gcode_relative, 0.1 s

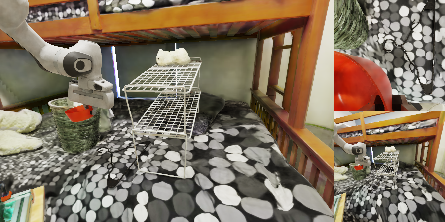R 349 347 274, -12 13 -98, 68 -72 -17, 7. Camera 251 -450 491, 50 82 -30, 85 -53 -4

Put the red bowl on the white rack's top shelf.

G91 G1 X3.7 Y-1.0 Z26.1 A0.4 B0.3 C-0.2 S1.7
